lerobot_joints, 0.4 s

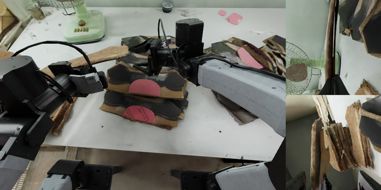R joints 20 97 65 7 -53 86, 378 55 221, 23 94 -26, -33 -17 -93, 60. L joints 0 45 37 -12 12 79, 310 194 247, 92 -21 -33, -37 -18 -91, 3. Camera 54 0 552, 47 5 -88, 6 -100 -2
{"right_j1.pos": 20.2, "right_j2.pos": 97.5, "right_j3.pos": 65.4, "right_j4.pos": 7.1, "right_j5.pos": -53.0, "right_j6.pos": 86.0, "right_grip.pos": 61, "left_j1.pos": 0.3, "left_j2.pos": 45.4, "left_j3.pos": 37.5, "left_j4.pos": -11.8, "left_j5.pos": 12.1, "left_j6.pos": 79.1, "left_grip.pos": 3}

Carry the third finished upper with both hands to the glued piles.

{"right_j1.pos": 21.8, "right_j2.pos": 100.0, "right_j3.pos": 68.9, "right_j4.pos": 8.8, "right_j5.pos": -50.7, "right_j6.pos": 87.4, "right_grip.pos": 57, "left_j1.pos": 0.3, "left_j2.pos": 45.4, "left_j3.pos": 37.5, "left_j4.pos": -11.8, "left_j5.pos": 12.1, "left_j6.pos": 79.1, "left_grip.pos": 0}
